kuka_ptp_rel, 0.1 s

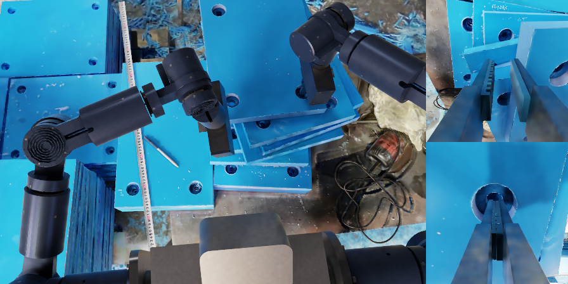R joints 27 91 129 56 144 -72 -58, 463 -232 341, -1 1 -100, -100 -3 1, 0. L joints -28 105 11 -59 63 -76 16, 373 -17 345, 17 -19 -97, 98 6 16, 15. Camera 45 33 1269, 30 -1 -95, -8 -100 -1

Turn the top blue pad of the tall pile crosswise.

R: PTP_REL {A1 -0.29, A2 -0.01, A3 -0.28, A4 0.34, A5 0.00, A6 0.61, A7 0.04}
L: PTP_REL {A1 0.53, A2 -0.10, A3 0.35, A4 -0.68, A5 0.44, A6 0.70, A7 -0.43}
L: GRIP(14.7)
